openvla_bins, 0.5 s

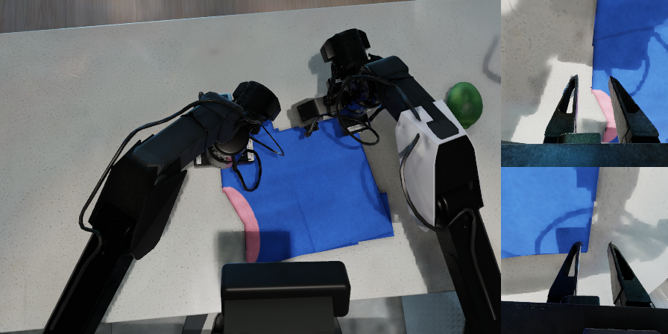R 170 -106 1026, -6 6 100, -28 -96 4, 29. L -56 -13 999, -12 17 98, 99 -7 13, 31. Camera 1014, 0 -25 -97

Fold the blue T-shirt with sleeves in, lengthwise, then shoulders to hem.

126 134 134 130 128 129 76 130 135 139 128 128 128 76
